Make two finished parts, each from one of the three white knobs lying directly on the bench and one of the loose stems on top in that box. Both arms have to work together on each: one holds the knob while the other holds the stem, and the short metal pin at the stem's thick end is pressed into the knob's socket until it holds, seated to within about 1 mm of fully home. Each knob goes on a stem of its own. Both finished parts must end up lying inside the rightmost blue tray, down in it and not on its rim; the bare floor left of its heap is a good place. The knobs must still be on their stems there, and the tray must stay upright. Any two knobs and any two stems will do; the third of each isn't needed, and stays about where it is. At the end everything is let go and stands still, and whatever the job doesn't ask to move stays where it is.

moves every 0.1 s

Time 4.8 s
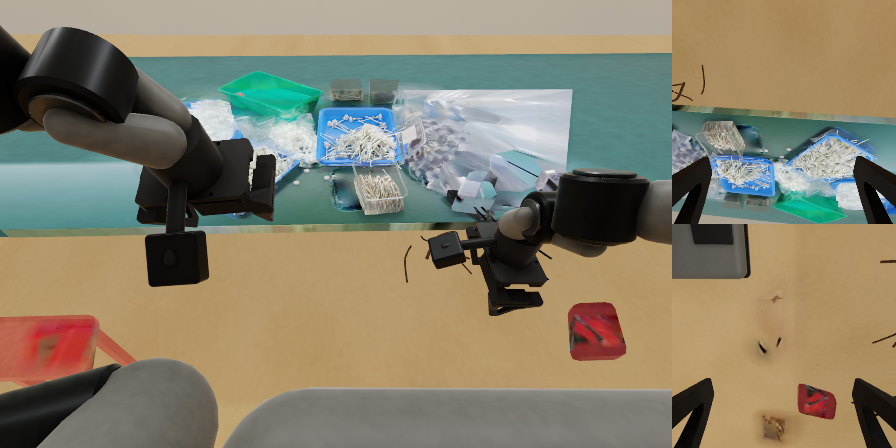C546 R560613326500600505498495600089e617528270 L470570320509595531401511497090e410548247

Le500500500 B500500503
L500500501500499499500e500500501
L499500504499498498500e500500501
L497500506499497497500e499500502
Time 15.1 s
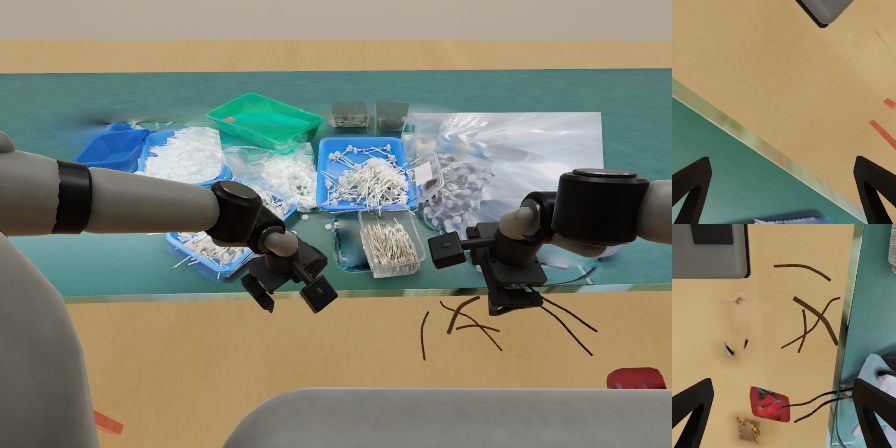C546 R560608323500600505499495600089e616523267 L479629332500600498427499432090e428523283

B520503500
B520503500
B520502500
B519502500
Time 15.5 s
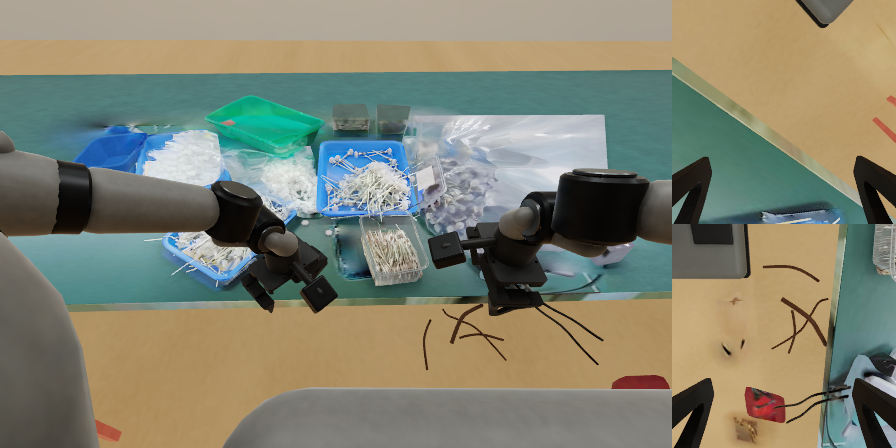C546 R558613323500600505500495600089e613528266 L477634333500600498426499432090e425528285

B519502500
B519502499
B519502499
B519502500
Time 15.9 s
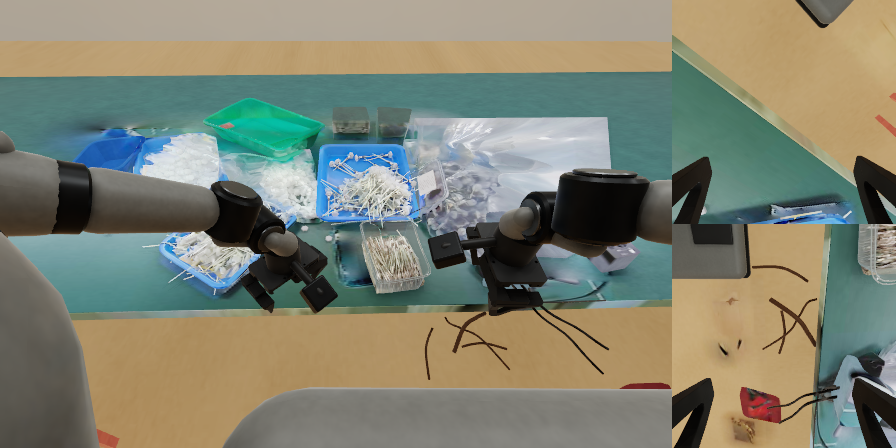C546 R560614327500600505499495600089e616528271 L479634336500600498428499431090e428528286

B519502500
B519502500
B520502500
B520502500
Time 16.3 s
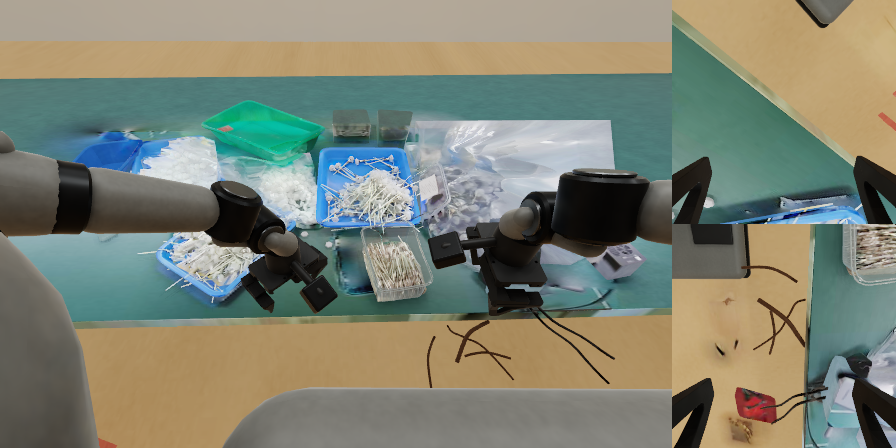C546 R564612326500600505500495600089e620526270 L483632336500600498427499432090e432527287

B520503499
B519503499
B519503500
B519502500
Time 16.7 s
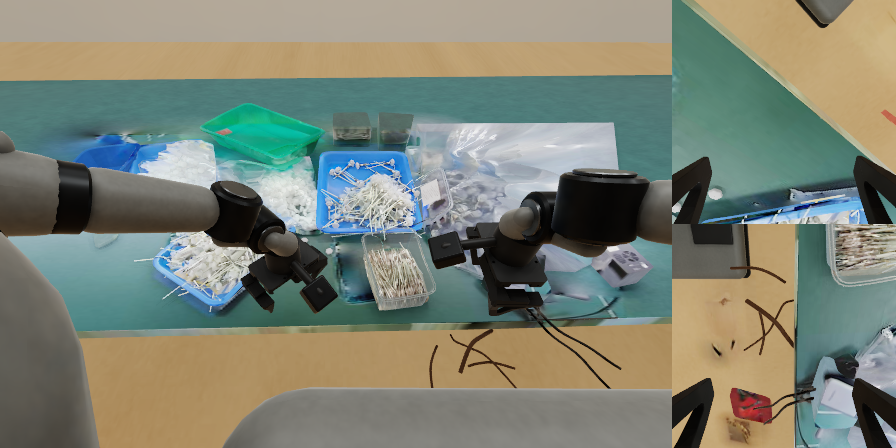C546 R562614327500600505499495600089e617529271 L481635337500600498427499432090e429529288

B519502499
B519502500
B519502500
B519502500
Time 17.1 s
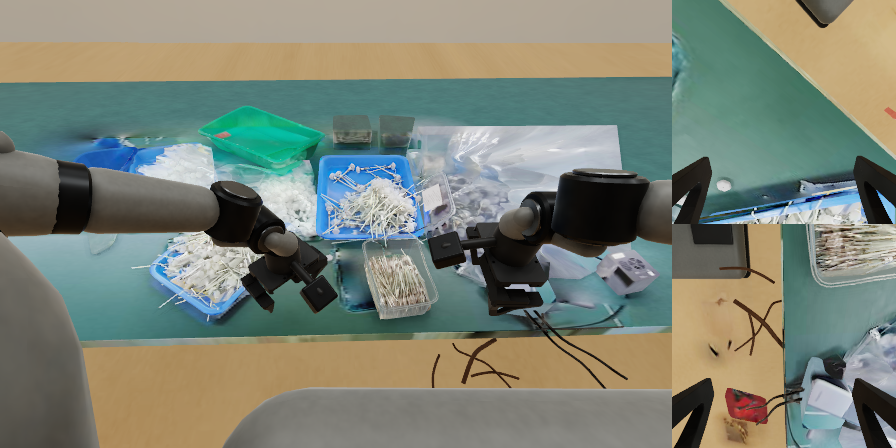C546 R561611324500600505500495600089e616525267 L480631333500600498427499432090e428525284

B520502499
B520502499
B520502500
B519502500
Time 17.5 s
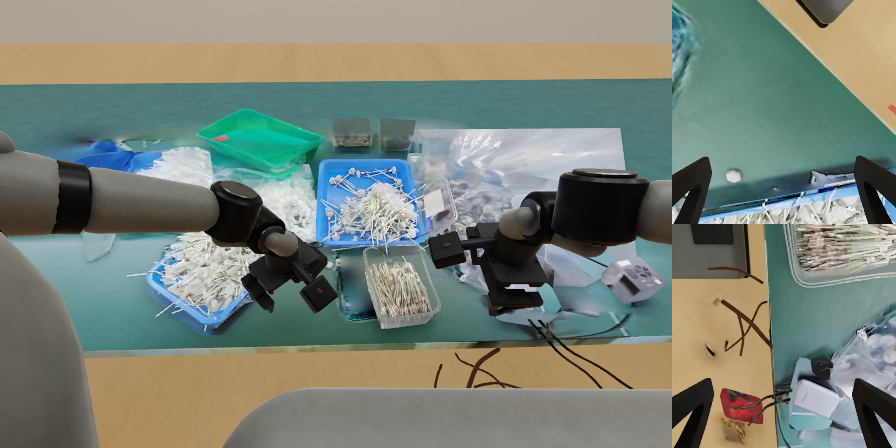C546 R560614325500600505499495600089e615529269 L479635334500600498427499432090e427529285

B519502500
B519503500
B519503500
B519503499
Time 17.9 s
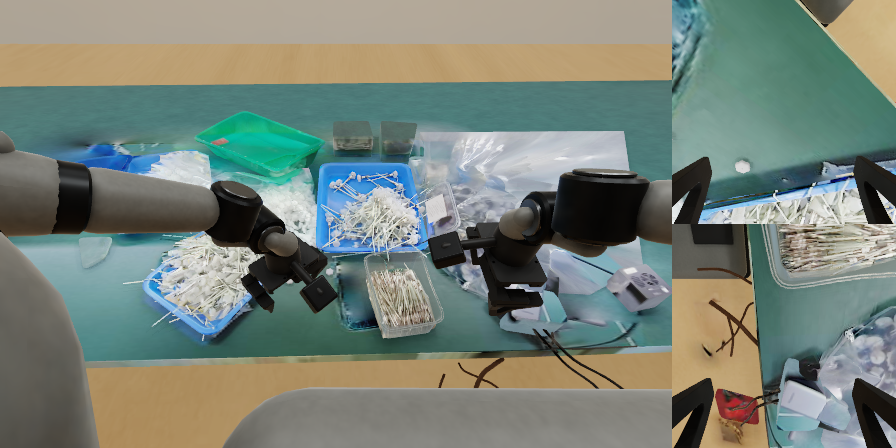C546 R557613325500600505500495600089e612527269 L476633335500600498427499432090e425527286

B519502499
B520502500
B520502500
B520502500
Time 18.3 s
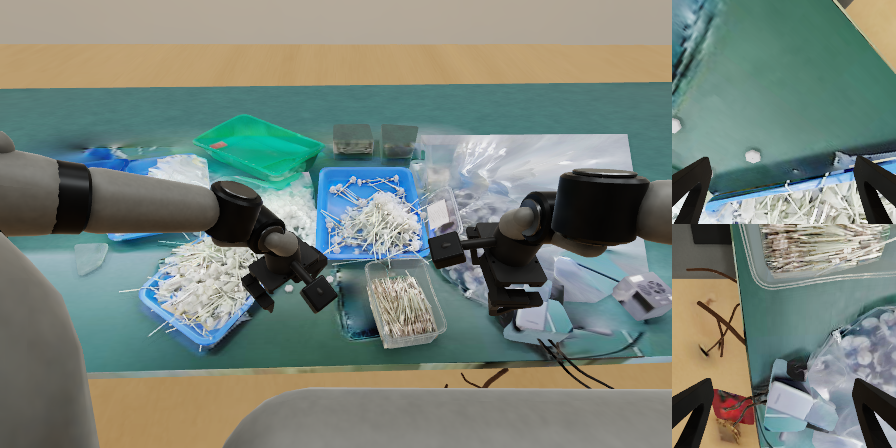C546 R558616329500600505500495600089e613530272 L477636339500600498426499432090e425531290

B520502499
B519502499
B519502500
B519502500
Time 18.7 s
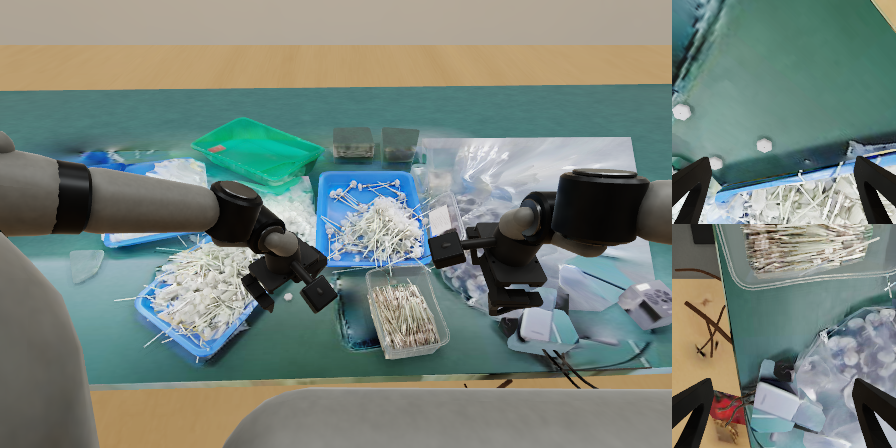C545 R562611327500600505499495600089e618525272 L481631336500600498427499431090e430525287

B519502500
B519503500
B519503499
B519503499
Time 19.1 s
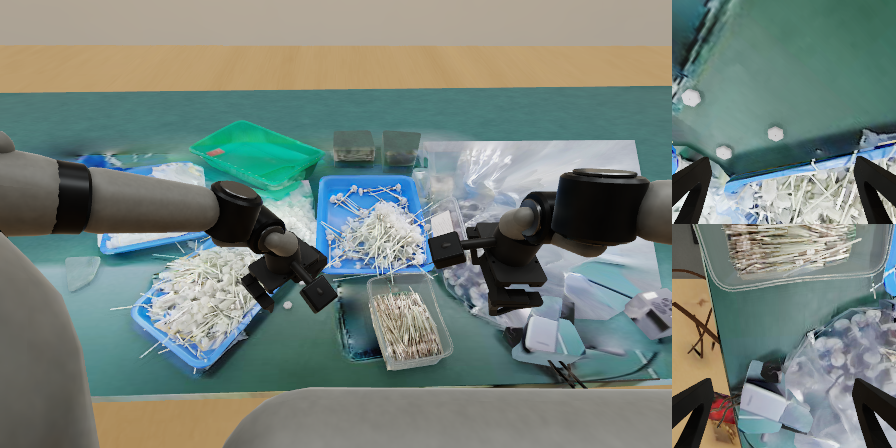C546 R561614326500600505500495600089e616528270 L480634336500600498427499432090e429528287

B519502500
B519502500
B520502500
B515502500
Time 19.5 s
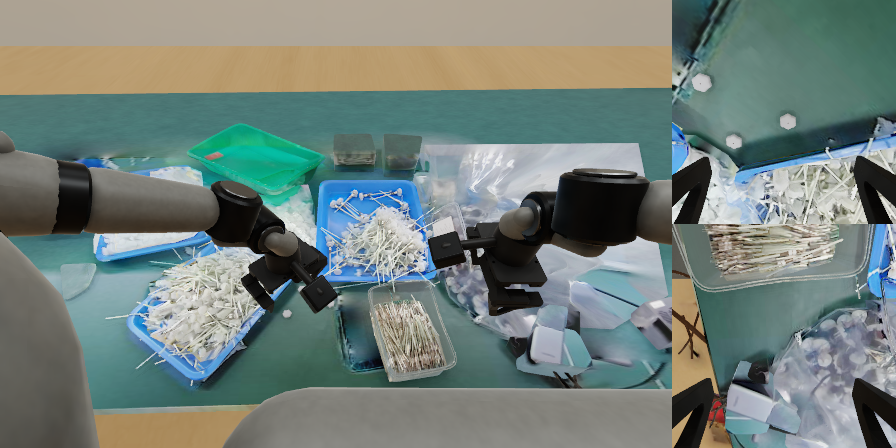C546 R559616325500600505499495600089e614530268 L478636334500600498427499432090e426531285

B510502500
B505501500
hold
hold
hold
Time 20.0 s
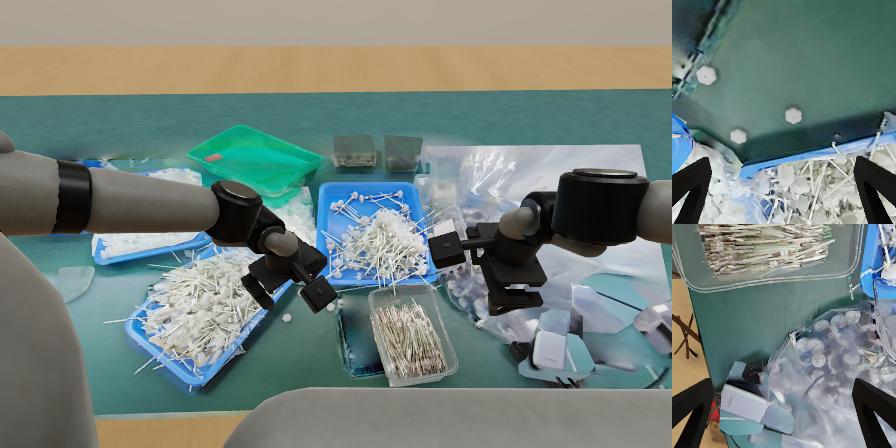C546 R560620325500600505499495600089e616534269 L479640334500600498427499432090e428535285

R498502500500496500460 L499508499500500500460
R496502500500492500460 L497515499500500500460
R495503498499488499460 L495525497500499500460
R495503499499485499461 L495531494500499500479
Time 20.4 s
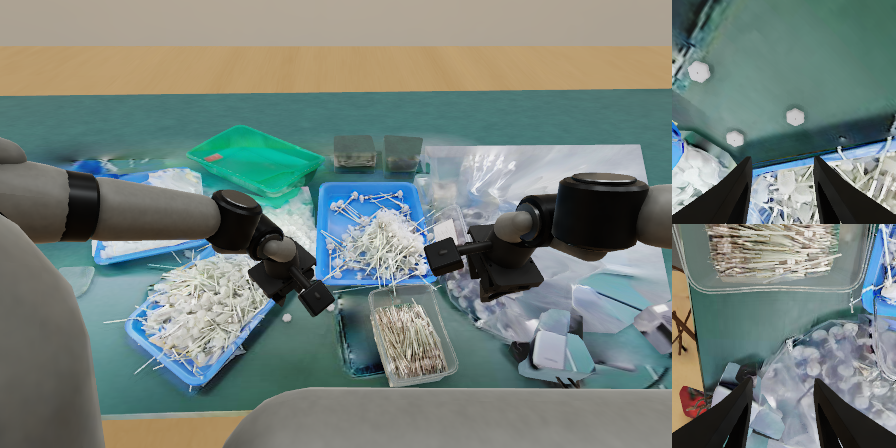C546 R558620325499600505486495599031e615533269 L478646335500600500427501431035e428538286

R494503500499484499476e495488502 L494534493499499500495
R494503500499484499492e494488503 L494533494
R493500504501484500500 L497528496
R491500505502484500500 L502524496
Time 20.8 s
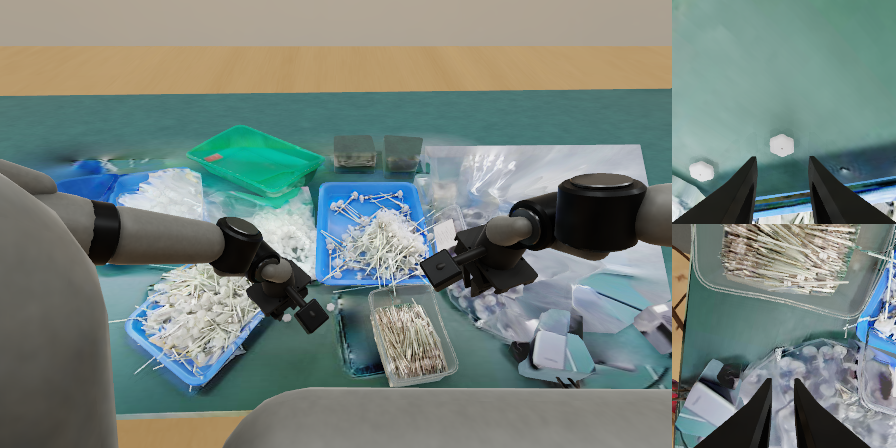C546 R555622325498600504464495593014e614530269 L475657334500600500428500430032e429544288

R494504499499484499500 L503518497
R493505498499484499500 L502513498
R494503500500484499500 L501508499
R493504498499484499500e495495506 L502506500
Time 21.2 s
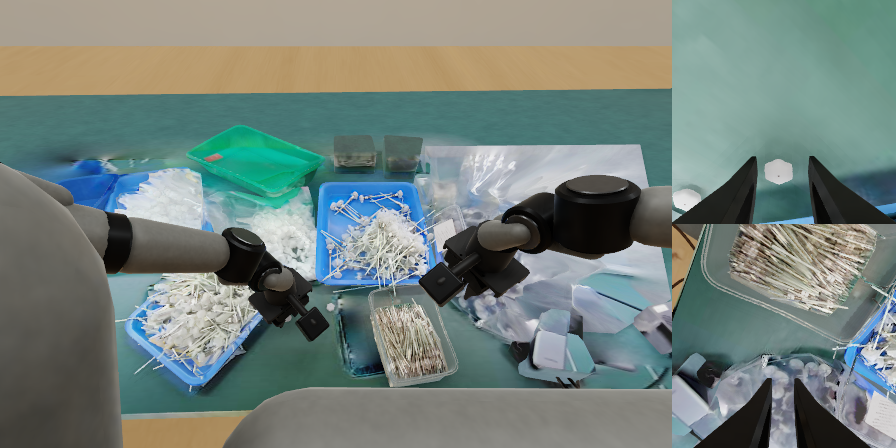C546 R552623324498600503444496583014e613530270 L476661333500600499428499430032e430547289

R493504499499484498500e494495507 L502504500500500499477
R492502502500483499500 L502503500500500499477
R492502502501483500500 L500503498500500500490
R495503501500484499500 L501503497
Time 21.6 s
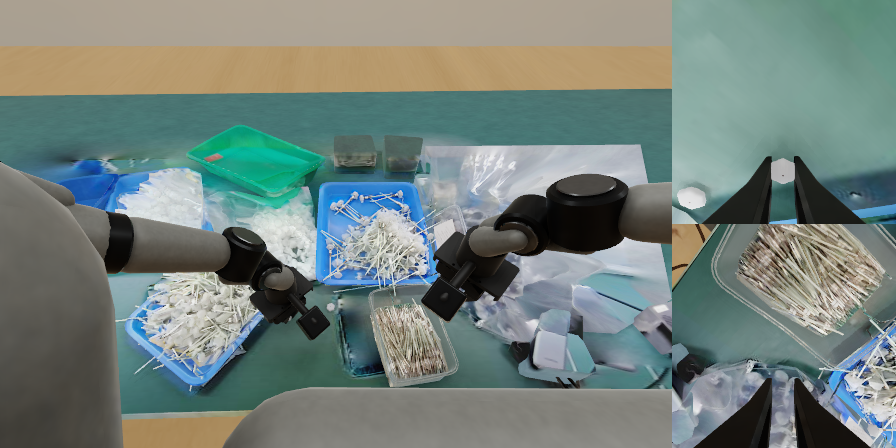C546 R550625323498600502426497568014e612530272 L476661334500600500428500430014e430548289

R494504501500484499500 L501503498
R493503501500484499500 L500503498
R494503501500484499500 L501490498500500500506
R495503502500484498500 L501478498
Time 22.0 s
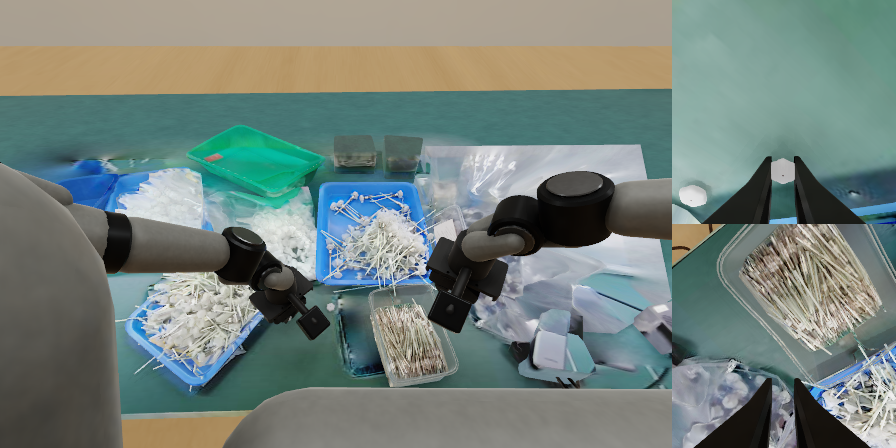C546 R547627323498600501413498549014e611531275 L476659334501600500428501430014e430546289

R496503502500486498500 L500467500
R495502502500487499500 L499463500
R497502501500489499500 L499467498
R495504502500488499500 L503471499495499496500
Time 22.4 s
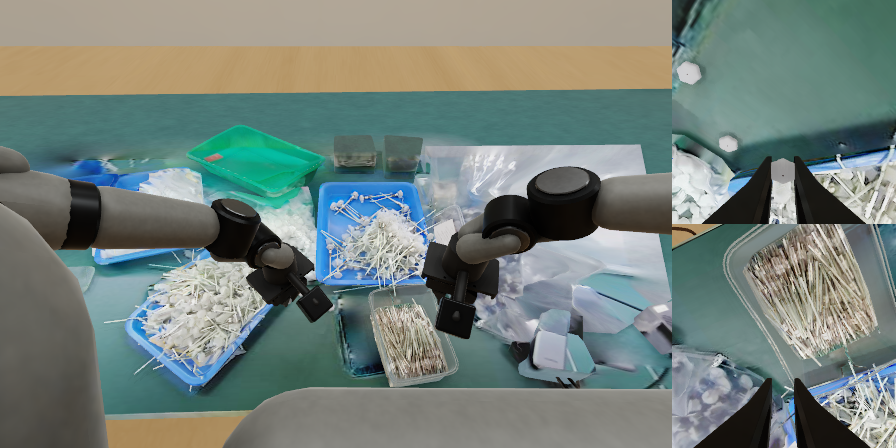C546 R545628323499600500406499533014e609532278 L478646334502600500428501430014e428538286

R492506501500485500500 L507473499491498490500
R488511501500483500500 L512473502490498487500
R484516500500483500500 L511476503490498486500
R483520499499484501500 L513479502490499486500
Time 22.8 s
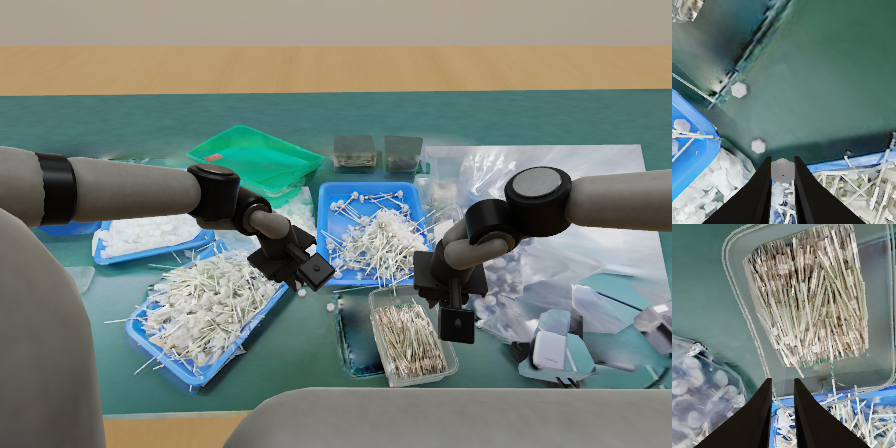C546 R542632324501600501401501511014e606536283 L484634336521597488430506429014e426535284

R485520498499484501500 L515480501489499486500
R489517500500487501500 L516480500488499485500
R490514499499489501500 L516480501489499485500
R493508499499494501500 L518480501489499485500
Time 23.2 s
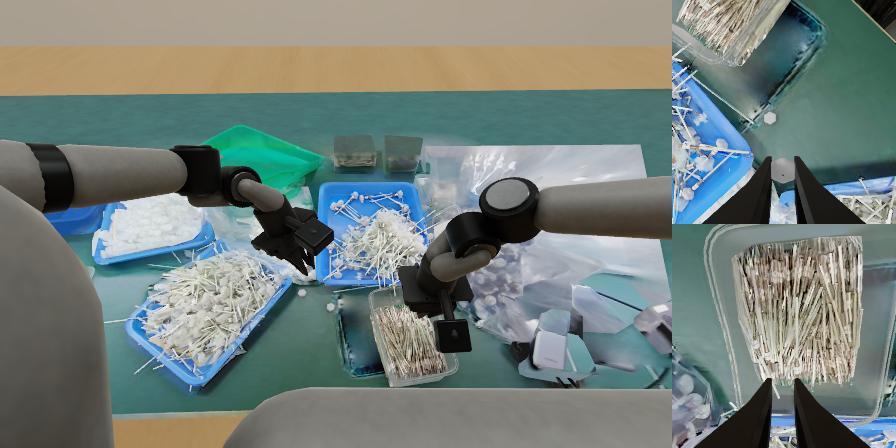C546 R539638323501600500400501494014e603540287 L490625338541588476434510426014e426537285

R495503500 L519480500489499485500
R497500500 L519479501489499485500
R498500501 L518480501490500486500
R498500500 L512488500494500490500
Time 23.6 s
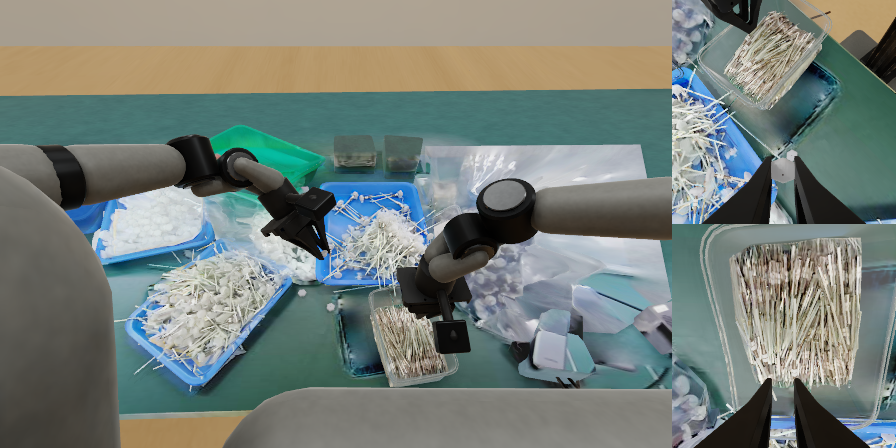C546 R538639323501600500400501493014e603541288 L497617339557575466438513423014e427541287

R498500500 L510491499495500492500
R498500500 L509490500494500492500
R498500501 L509488501495501492500
R498500501 L509490500495501493500
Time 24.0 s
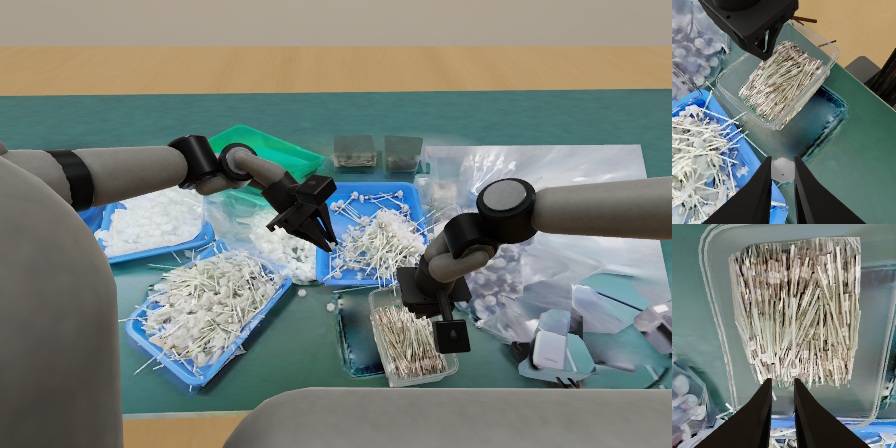C546 R538639323500600500400500493014e603541288 L500612340564566462440514421014e427543288

R498500500 L506494499496501495500
L505495499498500496500
L504495499498500496500
L505494500498500496500
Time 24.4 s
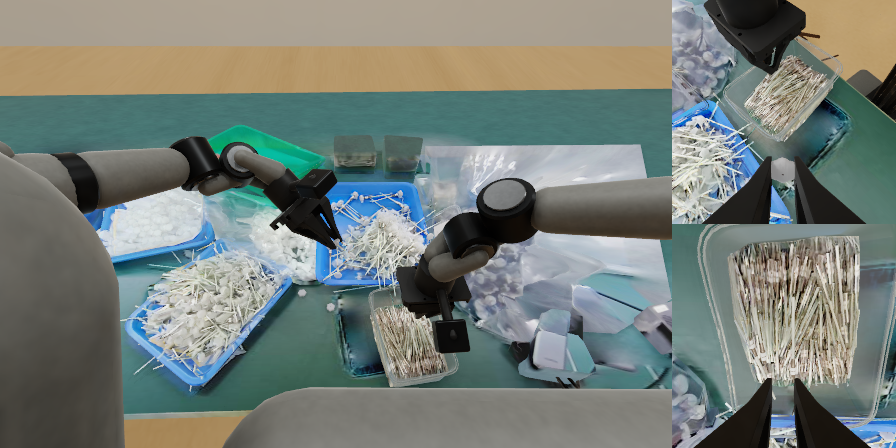C546 R538639323500600500400500493014e603541288 L501611340568562461441514420014e428545289

L504494500497501496500
L504494500497501496500
L504495500498501496500
L503497499499501497500
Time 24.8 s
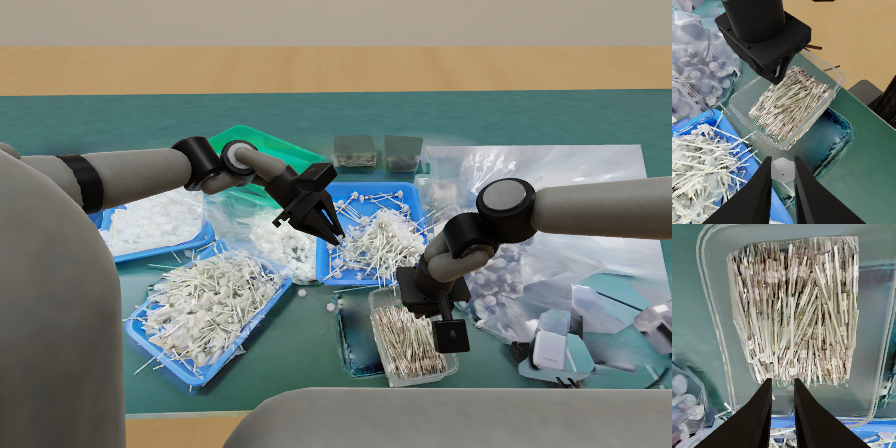C546 R538639323500600500400500493014e603541288 L503609341570558459442514420014e428546290

L502498498
L501499499
hold
L501499499
L501498499
L501498499
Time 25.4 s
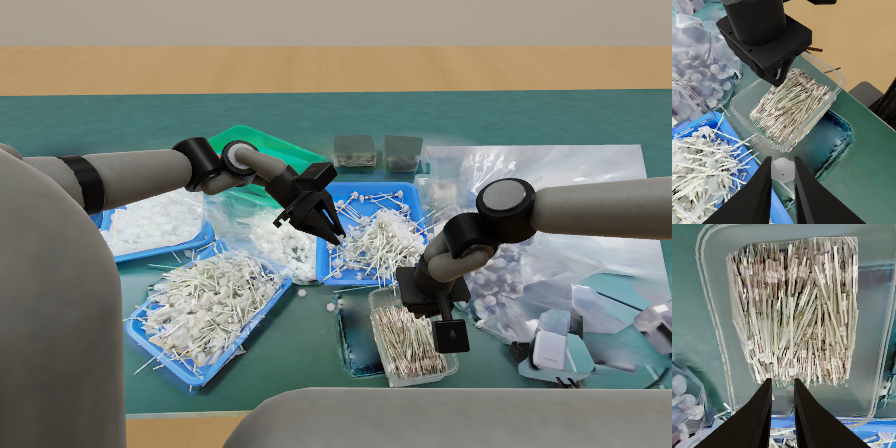C546 R538639323500600500400500493014e603541288 L503609340570558459442514420014e428546290

hold
hold
R498507500500499500500
R496516499
R496525498500499499500
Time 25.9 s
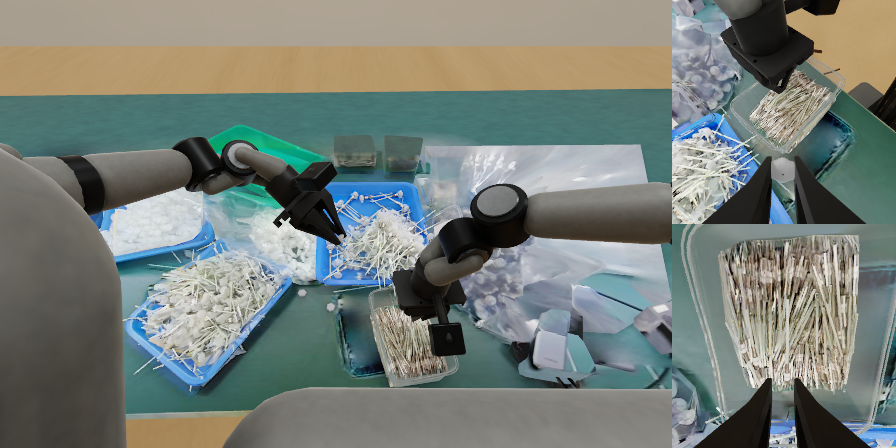C546 R537642324500600500400500491014e602544289 L503608340571557458441514420014e428546290

R496530497500499499500
R498527497
R500523497
R501516500
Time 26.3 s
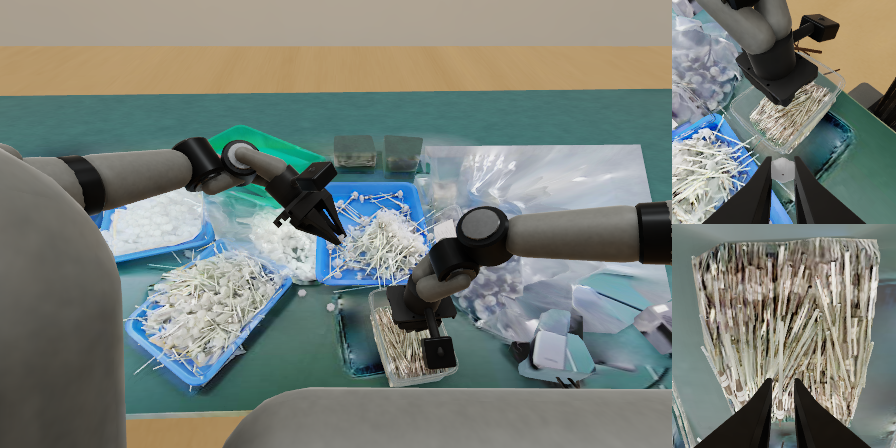C546 R536651323500600500401500489014e600550291 L503608340571557458441514420014e428546290

R501513500
R501510500
R502510500
R502510500
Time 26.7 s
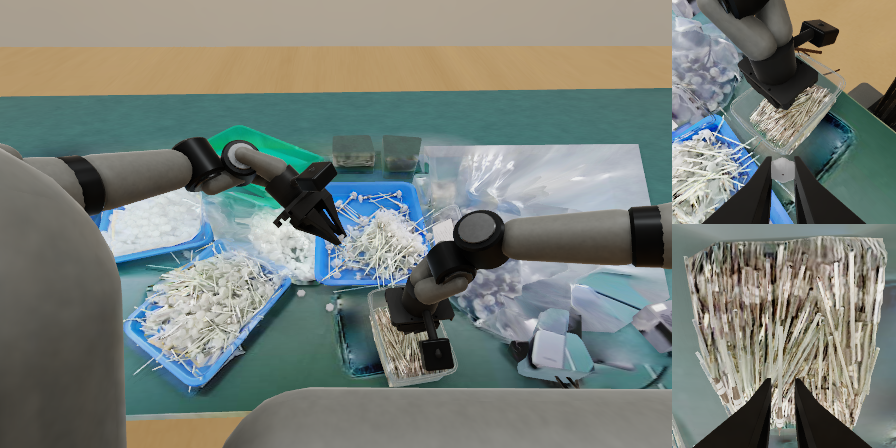C546 R535653323500600500401500489014e599551291 L503608340571557458441514420014e428546290

R503509500
R504507499500501499485
R504506499500502499485
R502504498500502500495
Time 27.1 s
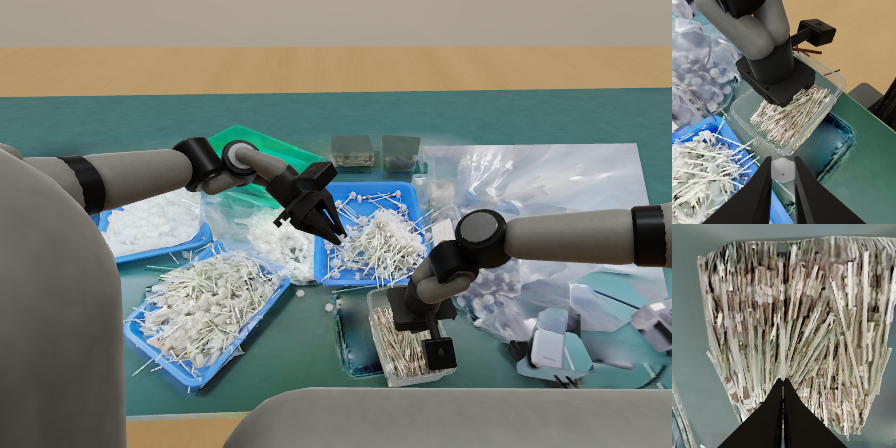C546 R536653323501600500401501488000e599551291 L503608340571557458441514420014e428546290

R499503498
R500504498
R500504498
R500493498
R500483498
R501472499
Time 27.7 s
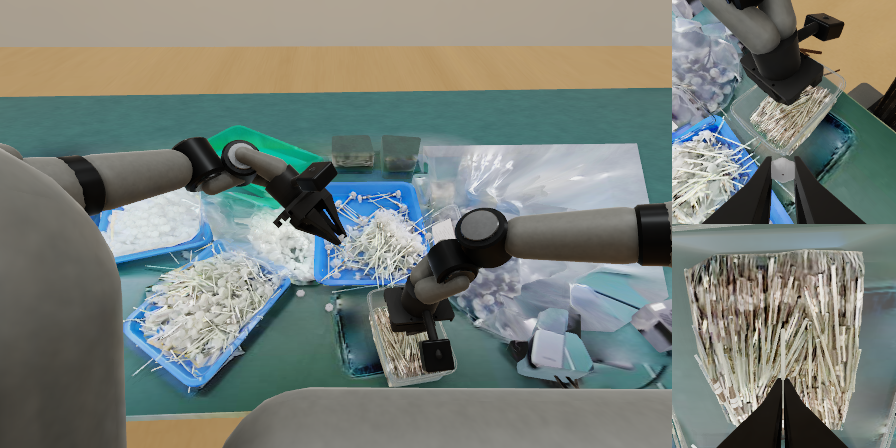C546 R534649321498600499401498489001e600549290 L503608340571557458441514420014e428546290

R507466504
R508471504501501497500
R506477502
R506488502
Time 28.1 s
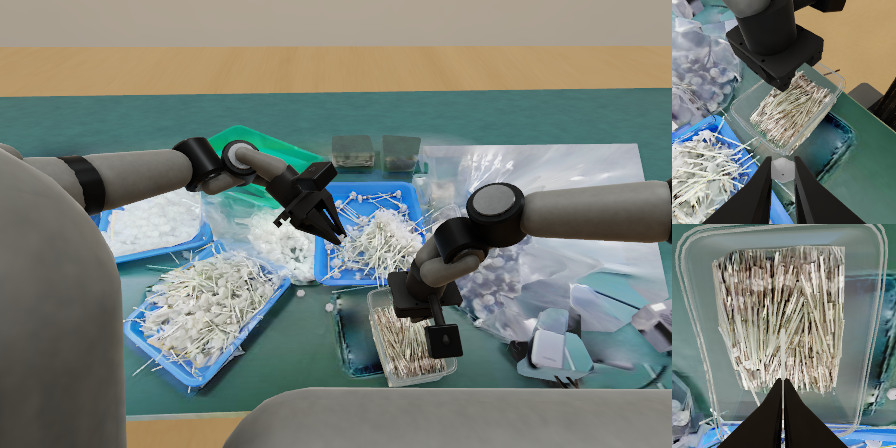C546 R534639322499600499401499489001e602542289 L503608340571557458441514420014e428546290

R505496502
R505502501
R506503501
R500500500500500500500
R500500500
hold
R502500501
R503500501
R502500501
hold
hold
R502500501
R502500501
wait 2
R499498501502497501500
R497496502505493501500
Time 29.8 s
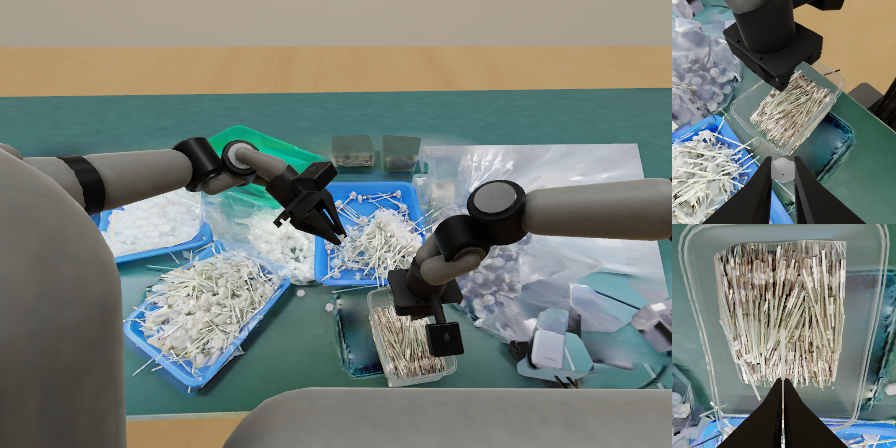C546 R534639323499600502401499487001e602542289 L503608340571557458441514420014e428546290

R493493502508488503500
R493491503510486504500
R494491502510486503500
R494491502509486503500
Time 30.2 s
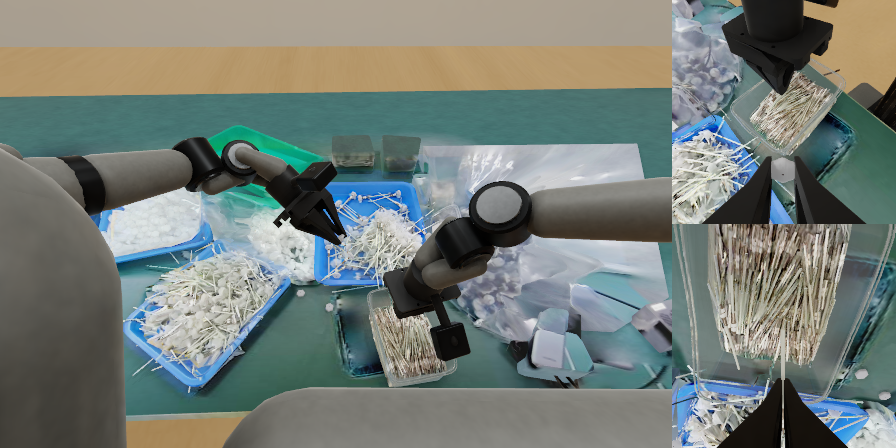C546 R531635325492598515405497468001e603540287 L503608340571557458441514420014e428546290

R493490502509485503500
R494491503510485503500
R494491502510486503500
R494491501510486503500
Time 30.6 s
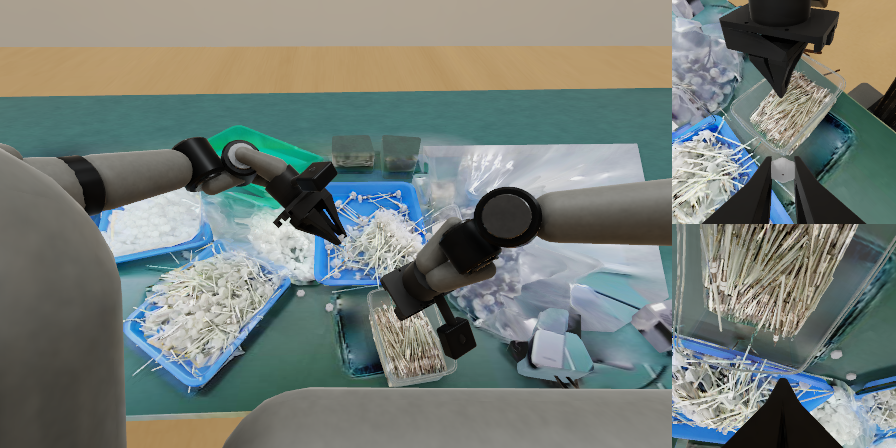C546 R527631327483595528414500449000e604538286 L503608340571557458441514420014e428546290

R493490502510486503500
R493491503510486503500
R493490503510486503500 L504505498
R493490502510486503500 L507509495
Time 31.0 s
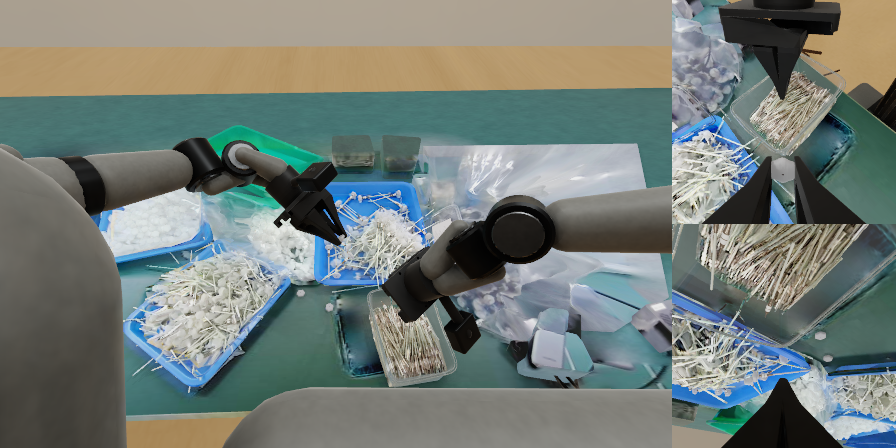C546 R524628328473589537427506432000e605536284 L504609340571557458441514420014e428546290

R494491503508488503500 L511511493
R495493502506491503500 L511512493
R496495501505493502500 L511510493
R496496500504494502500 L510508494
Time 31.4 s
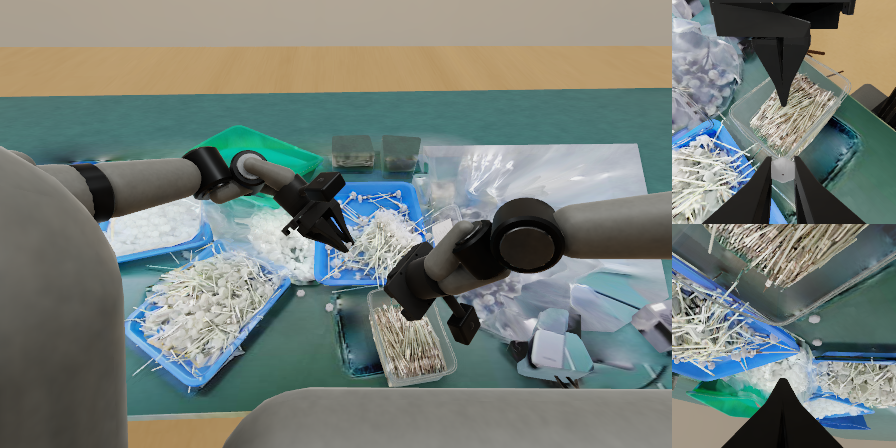C546 R523626329465585541436510424000e606535282 L507612339571557459442515420014e429548290

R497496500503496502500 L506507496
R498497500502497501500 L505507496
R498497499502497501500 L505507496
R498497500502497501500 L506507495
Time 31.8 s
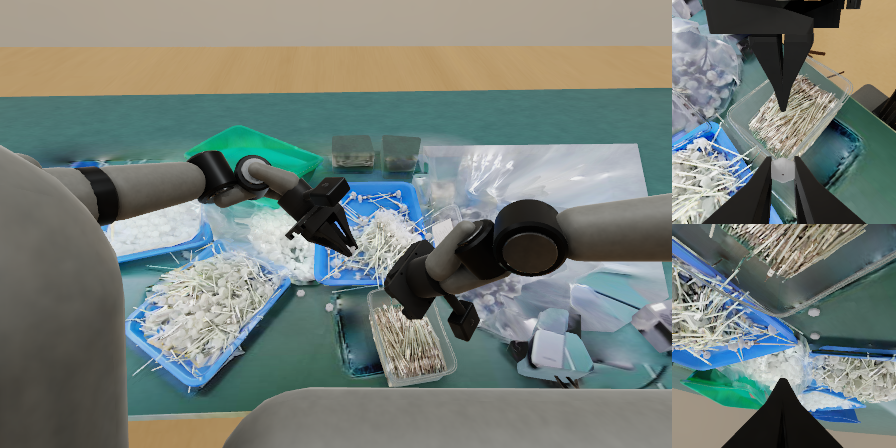C546 R522625330463583542439512422000e606535282 L508613338571557459442515420014e429548290

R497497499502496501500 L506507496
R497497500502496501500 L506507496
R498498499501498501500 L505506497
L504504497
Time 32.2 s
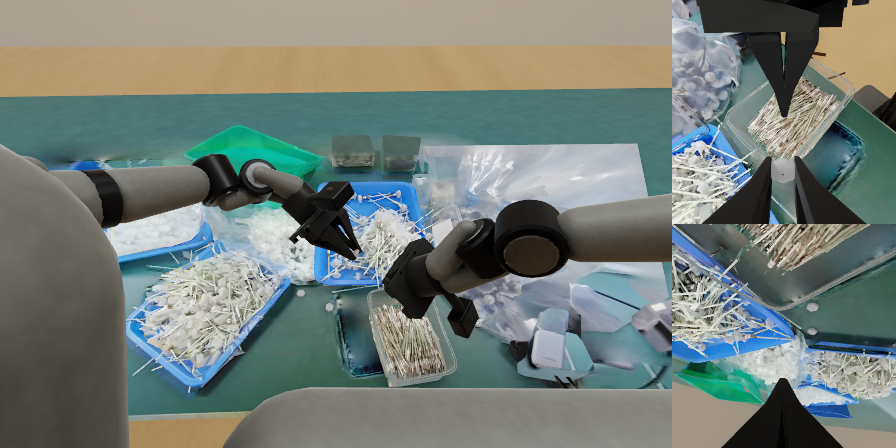C546 R521624330461582542442514420000e606534282 L510614337571557458441515420014e430549291

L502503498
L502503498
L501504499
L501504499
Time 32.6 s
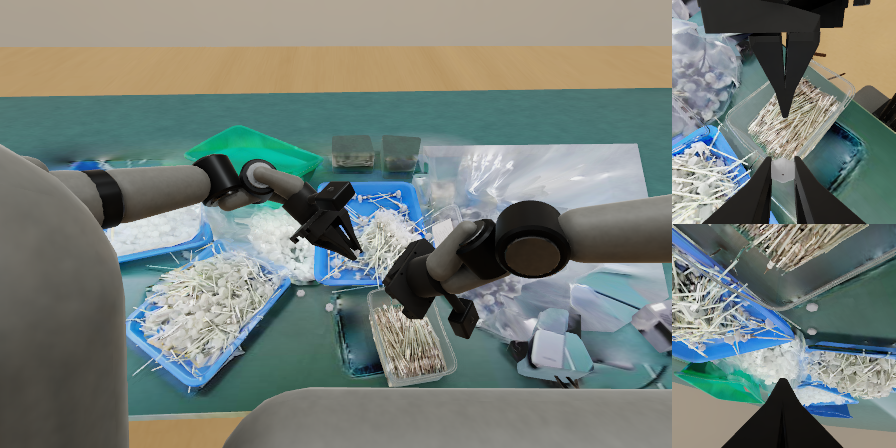C546 R521624329461582542442513420000e606534282 L510614337571557458441515420014e430549291

L501504498
L501503499
L501503499
L501503498
L501504498
L501504498
L501503499
L501503499
L501504499
L501504499
L501503499
L501503498
L501504499
L501504499
L501503499
L501503498
L501504499
L501504499
L501504499
L501503499
R501503500497503499515 L493498503499499501500
R503506500494506497515 L486491507
R505510502491510495513 L481487509
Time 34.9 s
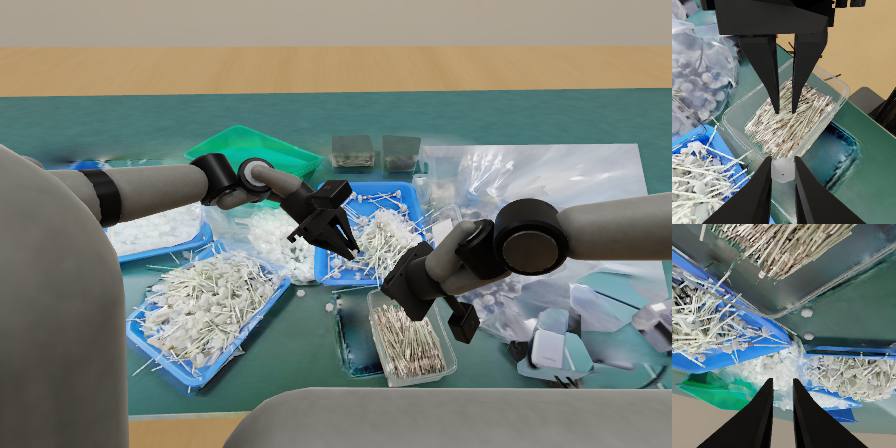C546 R522625328464585539437509422013e606535283 L508613337571556457441513420014e429549290

R506512504489512493500 L479485513500498501500
R506514502488513493500 L487490508
R505514501488512493500 L495495504
R505515500488512493500 L499498501
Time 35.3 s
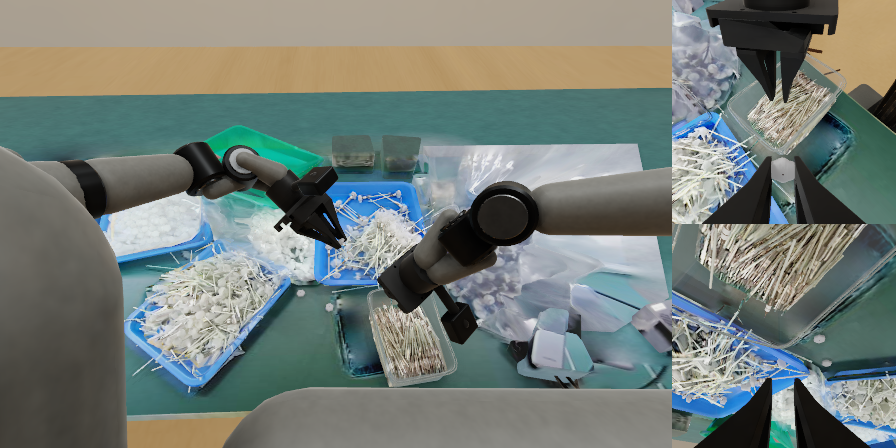C546 R524629329478593529425503434013e602536287 L503610340571557459443513419014e428547290

R505515500488512492500 L500498500
R505514499487512493500 L500498500
R503513499488511494500 L500498500
R502509500493507495500 L500498500
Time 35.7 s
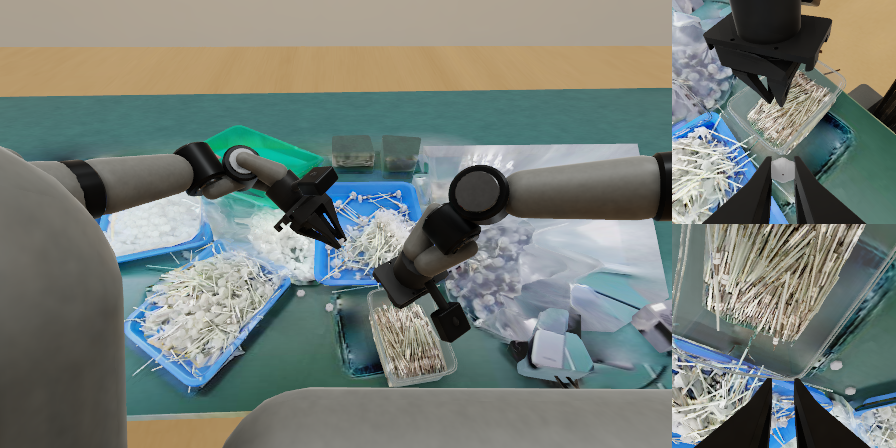C546 R526634329490598516415500447013e598539292 L503610340571557459443513419014e428547290

R501508499494506496500 L500498500
R502508498493506496500
R503508500493506496500
R502507499493505496500
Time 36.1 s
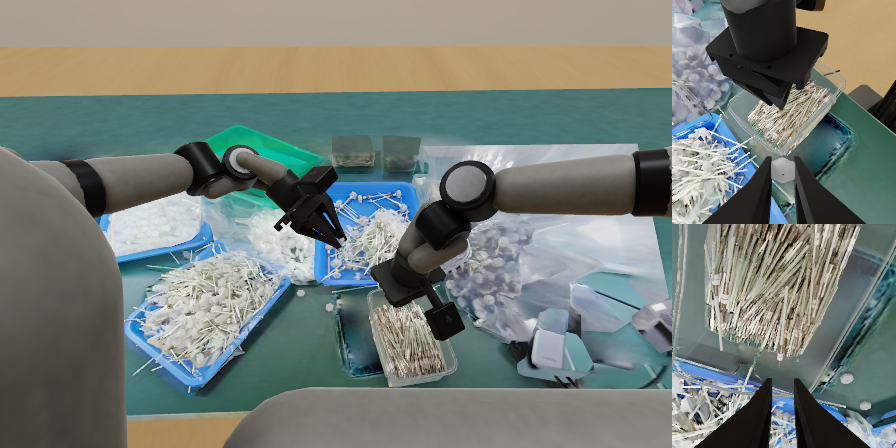C546 R527636329495600508411499455013e595540295 L503610340571557458442513419014e428547290

R502507499494505497500
R501507499494505497500
R502507498494505497500
R500504499497502498500
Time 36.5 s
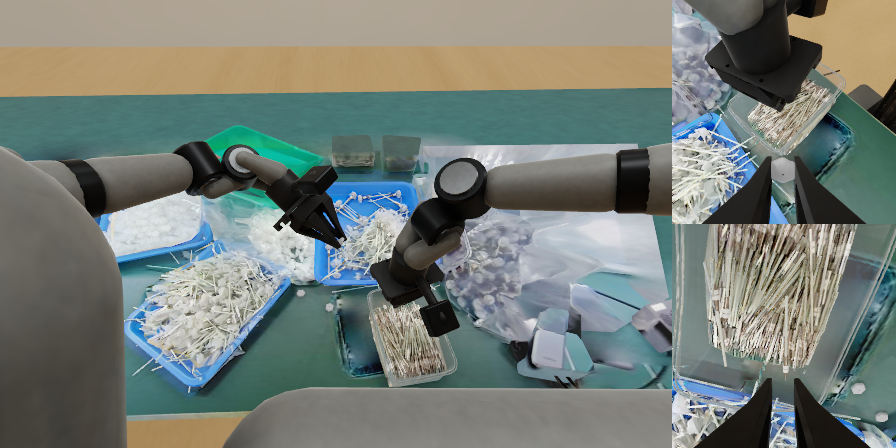C546 R528638329498600501408499462013e593542296 L503610340571557458442513419014e428547289

R499502499
hold
hold
hold
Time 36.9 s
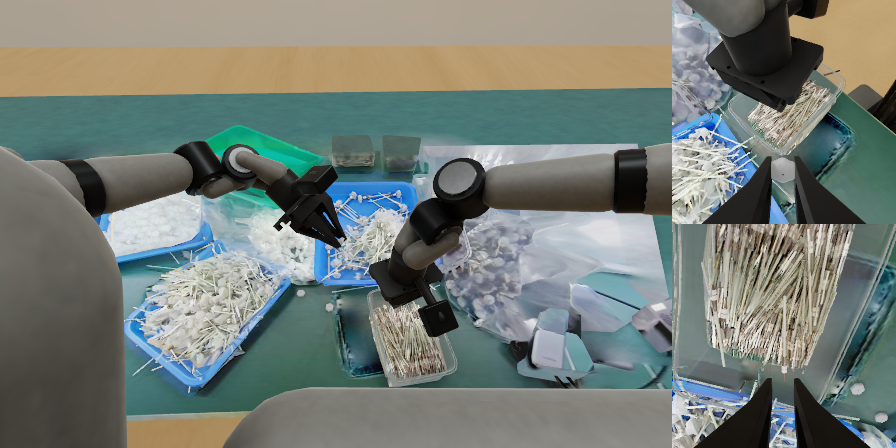C546 R528638329499600501408499461013e592542297 L503610340571557458442513419014e428547289

hold
hold
hold
hold
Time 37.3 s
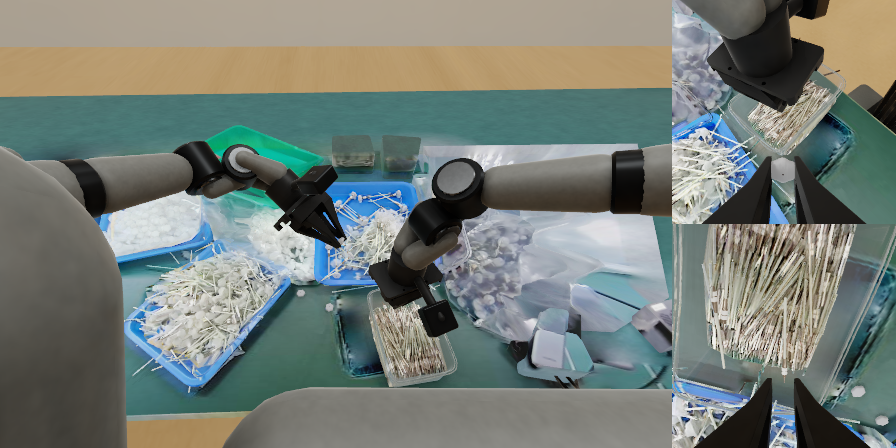C546 R528639329499600501408500461013e592543297 L503610340571557458442513419014e428547289

hold
R500507499
R500515499
R499525498499500499500
R498530497
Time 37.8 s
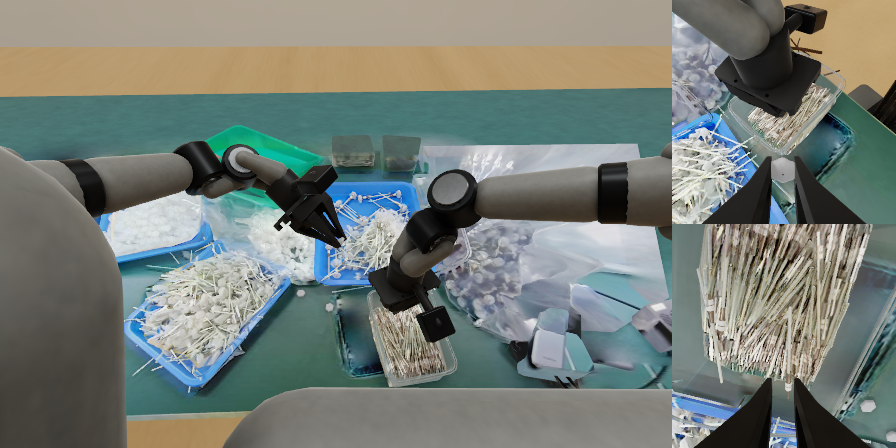C546 R529645329501600500408501461013e591547298 L503610340571557458442513419014e428547289

R497527497
R497523496
R498516499
R498512499
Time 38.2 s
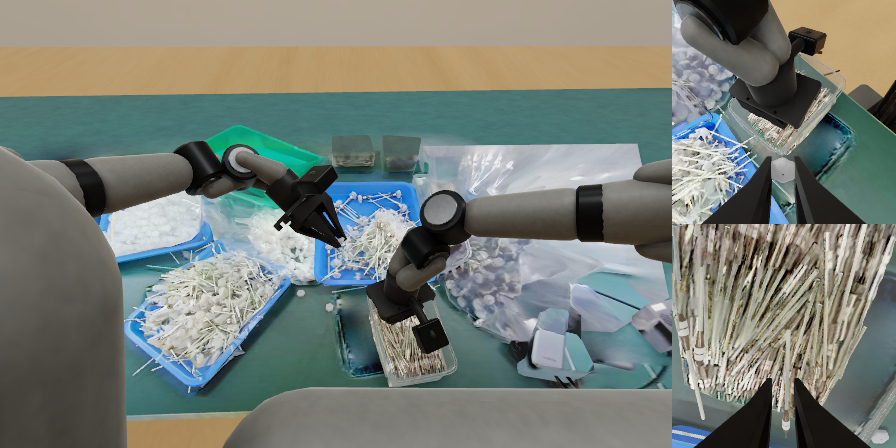C546 R528652328501600499408501461014e589552298 L503610340571557458442513419014e428547290

R498510499
R498510499
R498509499
R499508499
